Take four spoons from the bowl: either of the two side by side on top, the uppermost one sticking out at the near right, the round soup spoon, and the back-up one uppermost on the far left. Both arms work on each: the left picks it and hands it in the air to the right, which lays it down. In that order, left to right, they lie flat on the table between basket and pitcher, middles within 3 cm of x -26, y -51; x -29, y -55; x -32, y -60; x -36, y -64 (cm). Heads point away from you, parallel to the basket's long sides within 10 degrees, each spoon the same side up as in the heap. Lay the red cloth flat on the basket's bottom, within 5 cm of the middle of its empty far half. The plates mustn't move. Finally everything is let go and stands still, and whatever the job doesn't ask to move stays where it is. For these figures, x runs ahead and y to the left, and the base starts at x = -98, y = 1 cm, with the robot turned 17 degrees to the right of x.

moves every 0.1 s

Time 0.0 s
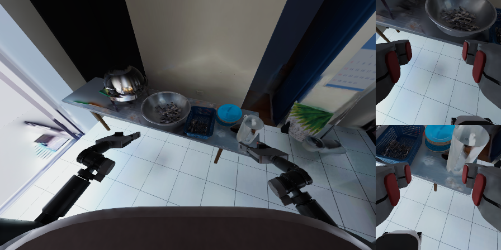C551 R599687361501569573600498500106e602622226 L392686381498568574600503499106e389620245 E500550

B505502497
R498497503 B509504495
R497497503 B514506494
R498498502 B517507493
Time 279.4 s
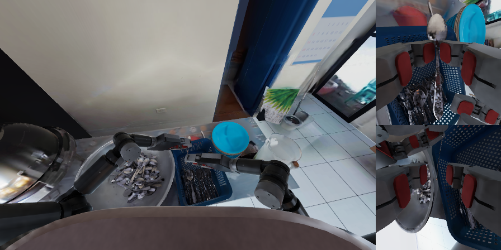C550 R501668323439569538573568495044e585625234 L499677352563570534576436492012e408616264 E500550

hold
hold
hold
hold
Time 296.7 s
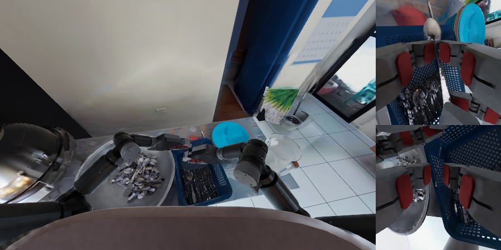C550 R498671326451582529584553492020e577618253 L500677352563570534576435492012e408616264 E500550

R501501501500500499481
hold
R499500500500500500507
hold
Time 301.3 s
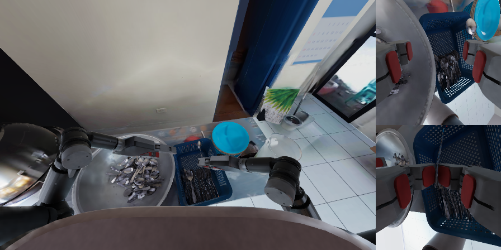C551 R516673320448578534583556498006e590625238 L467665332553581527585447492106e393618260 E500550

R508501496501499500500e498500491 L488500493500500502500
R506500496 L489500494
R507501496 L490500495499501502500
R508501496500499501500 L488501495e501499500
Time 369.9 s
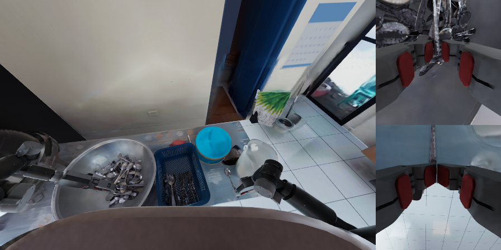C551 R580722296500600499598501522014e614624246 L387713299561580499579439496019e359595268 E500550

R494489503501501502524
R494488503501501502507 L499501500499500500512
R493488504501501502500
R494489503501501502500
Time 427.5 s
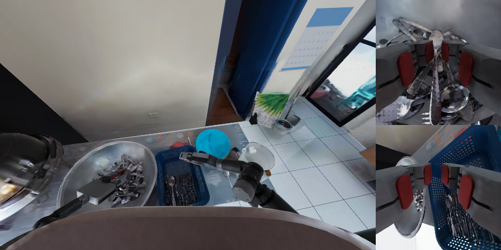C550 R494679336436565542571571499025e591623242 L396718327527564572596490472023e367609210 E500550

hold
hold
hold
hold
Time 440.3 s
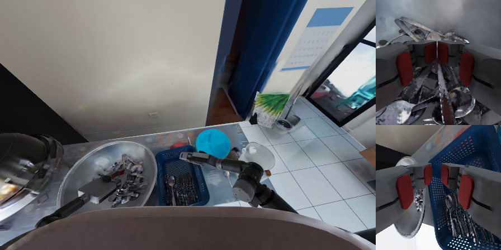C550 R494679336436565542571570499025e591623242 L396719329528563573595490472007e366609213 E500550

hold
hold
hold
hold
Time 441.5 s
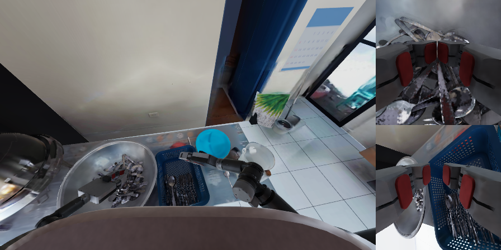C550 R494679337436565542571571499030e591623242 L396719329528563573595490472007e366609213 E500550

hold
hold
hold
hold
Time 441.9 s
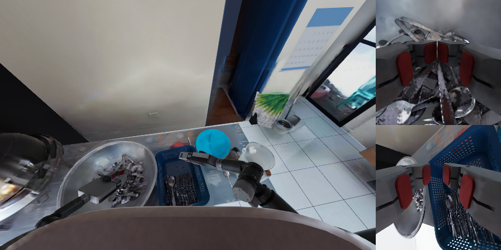C550 R494679337436565542571571499028e591623242 L396719329528563573595490472007e366609213 E500550

hold
hold
R500500500500500500505
hold
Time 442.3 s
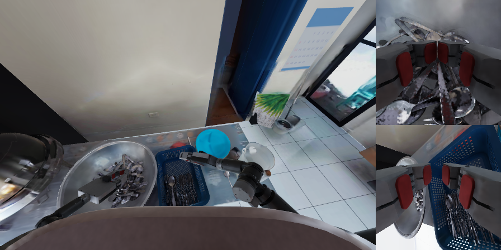C550 R494679337436565542571571499026e591623242 L396719329528563573595490472007e366609213 E500550

hold
R500499500500500500505
hold
hold
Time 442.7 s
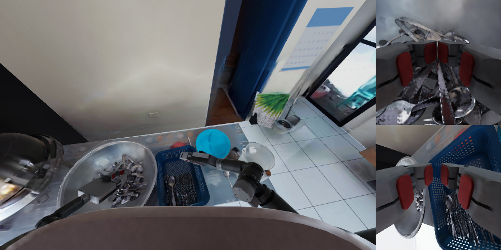C550 R494679337436565542571571499027e591623242 L396719329528563573595490472007e366609213 E500550

R500500500500500500505
hold
hold
hold
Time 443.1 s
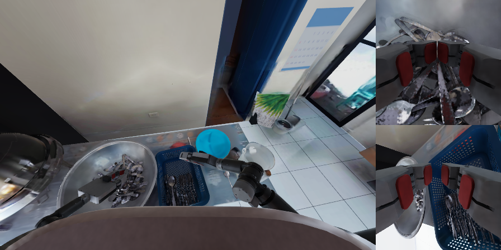C550 R494679337436565542571571499027e591623242 L396719329528563573595490472007e366609213 E500550

R500499500500500500505
hold
L499493498498500500500
R500500500500500500505 L498487496497500499500
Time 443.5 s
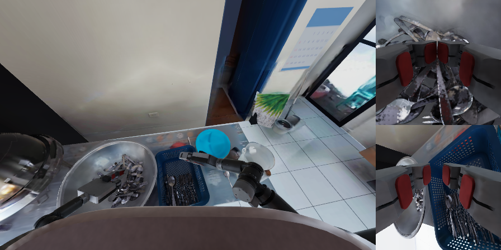C550 R494679337436565542571571499030e591623242 L396718328528564571595489472007e365608212 E500550

L495487491493499498540
L493486488489499497540
L494487490490499496538
R500499500500500500505 L494491491491499497525
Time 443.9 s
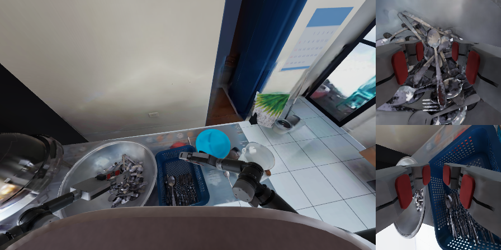C550 R494679337436565542571571499030e591623242 L393713323531572562595480476068e358602211 E500550

L494493490491499498509
L495493493493500498500
R500500500500500500505 L495494493494500498500
L496495493494499498500
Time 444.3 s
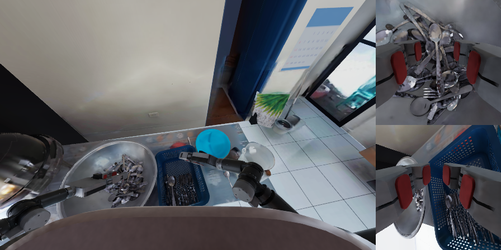C550 R494679337436565542571571499027e590623242 L391711320532578554595474480069e352596215 E500550

L497496494494499498500
L496496495495500498505
L496496495496500499500
L497496496496500499500
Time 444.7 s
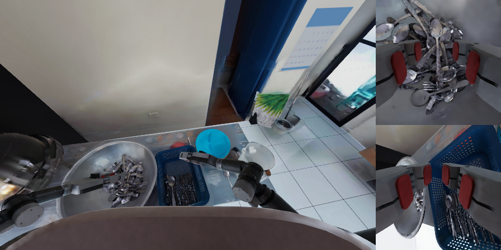C550 R494679337436565542571571499025e590623242 L390709317534581548594470483070e347590219 E500550

L498497497497500499505
R500499500500500500506 L498497497497500499500
L498497497497500499500
L498497497497500499500
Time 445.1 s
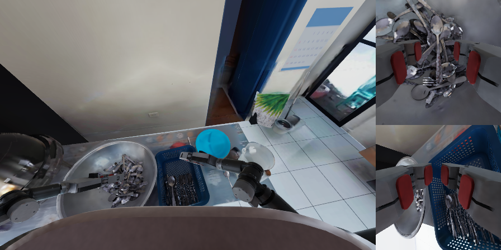C550 R494679337436565542571571499027e590623242 L389709316535582544594468485070e344586223 E500550

L498497497
L498498497498500500500e498495503
L499499497497500499500
L499498499
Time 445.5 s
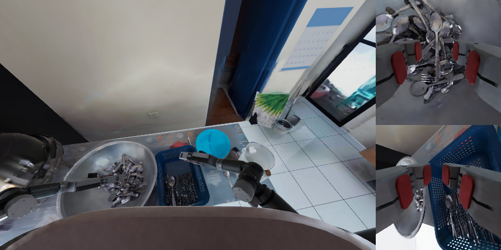C550 R494679337436565542571571499027e590623242 L389708315537583542593466486069e342583226 E500550

L498498499498500500500e498496502
L499498499
L499497500499499499500
R500500500500500500505 L499498498498499499505
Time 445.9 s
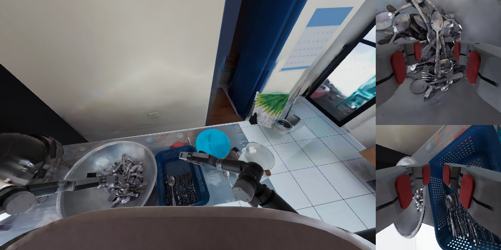C550 R494679337436565542571571499030e590623242 L388707314537584540593465488071e341582228 E500550

L499498498
L499498499499500500500
L499498499498500499505e497492508
L499498498e496491509
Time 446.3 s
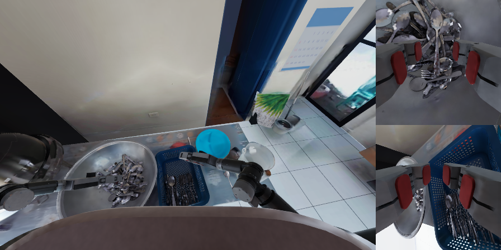C550 R494679337436565542571571499028e590623242 L388707313538584538593464489070e340580230 E500550

L498498499499500500500
L499499498
R500499500500500500506
hold
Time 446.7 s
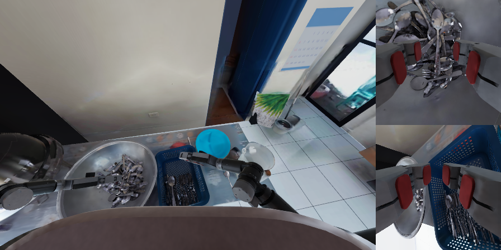C550 R494679337436565542571571499026e590623242 L387707313538585537593464489071e340578231 E500550

hold
hold
hold
hold
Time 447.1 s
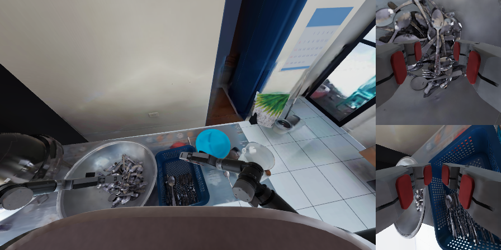C550 R494679337436565542571571499025e590623242 L387706313538585537593464489070e340578231 E500550

hold
R500500500500500500505
hold
hold
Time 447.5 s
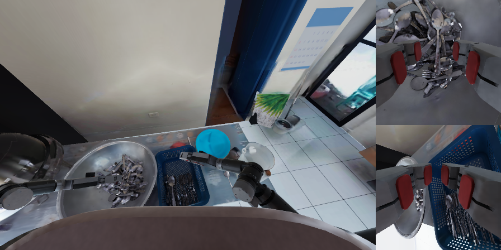C550 R494679337436565542571571499026e590623242 L387706313538585537593464489071e340578231 E500550

hold
hold
hold
hold
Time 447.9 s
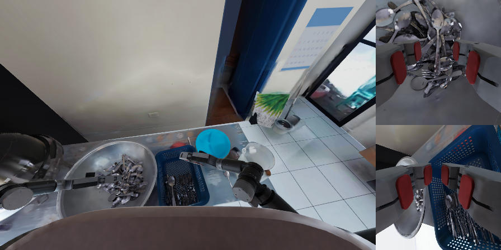C550 R494679337436565542571571499028e590623242 L387706313538585537593464489071e340578231 E500550

R500499500500500500505
hold
hold
hold
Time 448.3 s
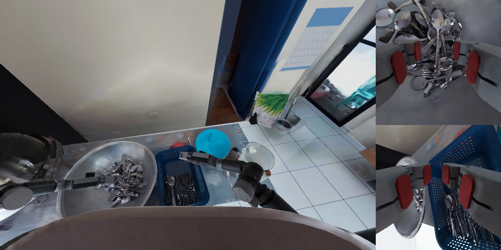C550 R494679337436565542571571499029e590623242 L387706313538585537593464489071e340578231 E500550

hold
hold
hold
R500500500500500500506
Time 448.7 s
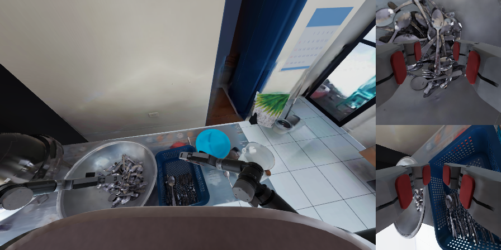C550 R494679337436565542571571499030e590623242 L387706313538585537593464489071e340578231 E500550

hold
hold
R500499500500500500505
hold
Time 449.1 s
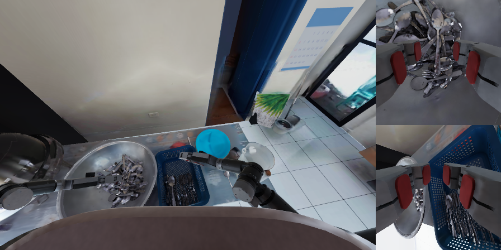C550 R494679337436565542571570499028e590623242 L387706313538585537593464489071e340578231 E500550

hold
hold
hold
hold
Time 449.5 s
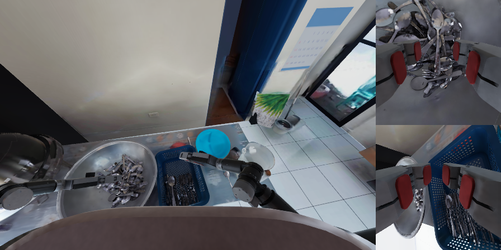C550 R494679337436565542571570499028e590623242 L387706313538585537593464489071e340578231 E500550

hold
R500500500500500500505
hold
hold
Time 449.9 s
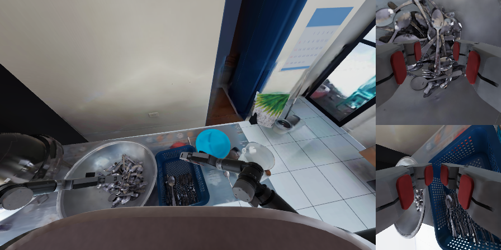C550 R494679337436565542571570499022e590623242 L387706313538585537593464489071e340578231 E500550

R500499500500500500506
hold
hold
hold
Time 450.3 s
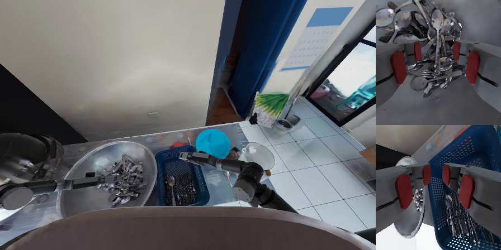C550 R494679336436565542571570499030e590623242 L387706313538585537593464489071e340578231 E500550

hold
hold
hold
R500499500500500500506
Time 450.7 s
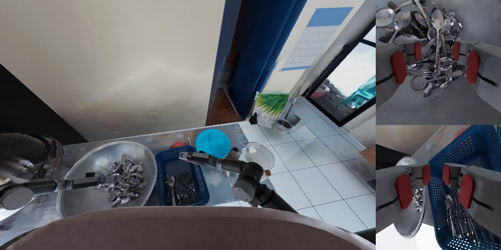C550 R494679336436565542571570499030e590623242 L387706313538585537593464489071e340578231 E500550

hold
hold
hold
hold
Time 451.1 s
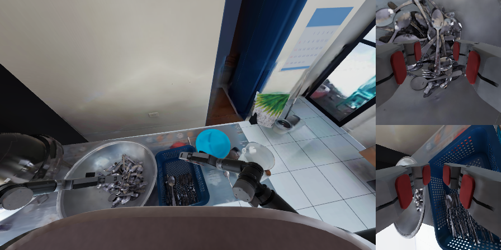C550 R494679336436565542571570499028e590623242 L387706313538585537593464489071e340578231 E500550

hold
hold
hold
hold
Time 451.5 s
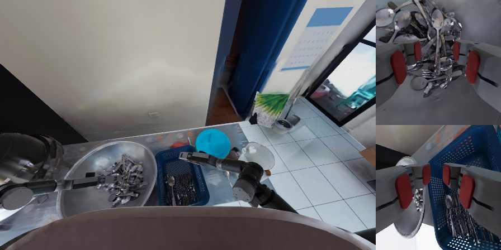C550 R494679336436565542571570499027e590623242 L387706313538585537593464489071e340578231 E500550

hold
hold
hold
hold
